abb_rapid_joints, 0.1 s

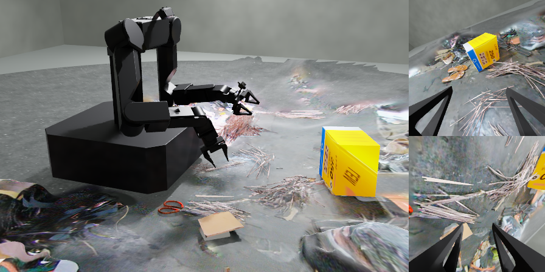R joints -28 35 50 -93 26 60 29, 412 -190 190, 41 12 -90, 79 45 42, 54. L joints -4 -11 -4 106 -6 -3 -32, 443 224 310, 93 -1 -36, -12 -95 -29, 99. Camera 901 -1732 893, -32 88 -34, 94 34 0
T_ROB_R: MoveAbsJ [-27.6,35.1,50.2,-92.7,26.0,59.8,28.6], vmax, fine, tool0;
T_ROB_R: g_MoveTo 54.2;
T_ROB_L: MoveAbsJ [-4.1,-10.8,-4.2,105.7,-5.9,-3.1,-32.2], vmax, fine, tool0;
T_ROB_L: g_MoveTo 98.9;

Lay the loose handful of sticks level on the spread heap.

T_ROB_R: MoveAbsJ [-31.0,36.2,58.6,-91.6,33.7,59.6,20.6], vmax, fine, tool0;
T_ROB_R: g_MoveTo 51.8;
